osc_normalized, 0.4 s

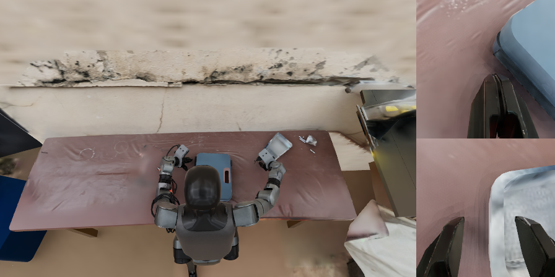R 357 -326 23, 64 17 -75, 52 -82 25, 44. L 360 76 29, 40 -67 -63, -73 -65 23, 0. Camera -175 7 1139, 52 -2 -86, -1 -100 2

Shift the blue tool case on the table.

[-0.022, -0.003, 0.052, 0.004, -0.001, -0.002, -0.08, 0.026, -0.216, 0.002, -0.006, 0.003, -0.009, 1.00]
